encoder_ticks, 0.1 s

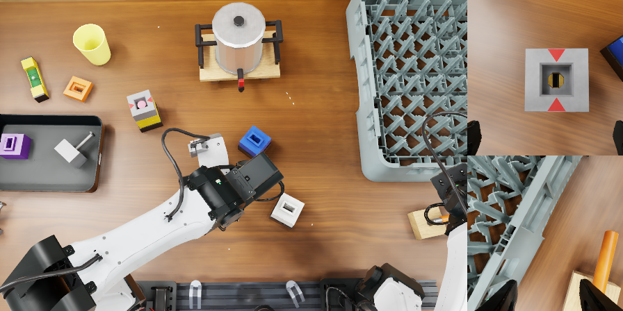R joints -35 58 39 -39 8 27, 202 -415 134, 35 -40 -85, -88 -46 -15, 45. L joints -52 87 58 -52 -28 -66, 232 65 121, 46 15 -88, 27 -96 -2, 91. Camera 33 24 898, 30 0 -95, -1 -100 -1
1648,2710,2493,1606,2137,2359,45,1456,3034,2710,1458,1733,1293,91

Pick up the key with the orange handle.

1573,2825,2572,1523,2138,2406,45,1456,3033,2729,1458,1719,1290,92
